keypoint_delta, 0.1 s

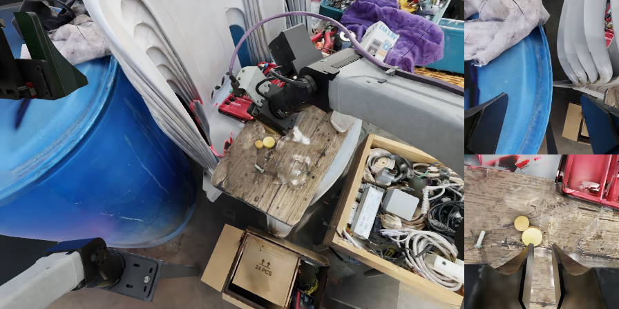R 42 490 317, -48 83 28, 41 -7 91, 21. L -313 254 282, 16 57 80, 98 0 -19, 87. Camera 558, -9 89 44, 99 10 0

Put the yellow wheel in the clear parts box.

R499505495495501485496502495 L500500500500499500500499500
